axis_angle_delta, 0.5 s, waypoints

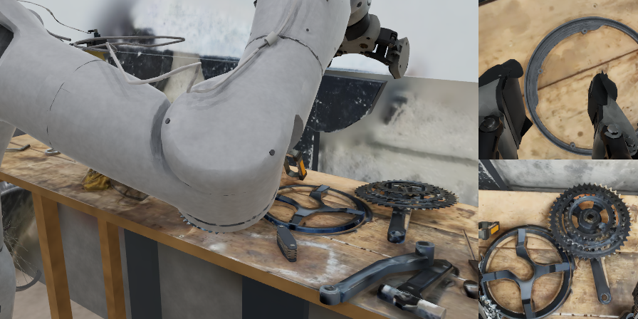R 555 -351 267, 77 19 -61, 26 -97 3, 120. L 421 363 132, 65 -14 -74, -14 -99 7, 46. Camera -110 -767 360, 64 70 -32, 74 -67 0

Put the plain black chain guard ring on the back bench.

left position: -3.9 2.2 -5.0; rotation: -0.02 0.84 0.53 32.5; gripper: 3.8
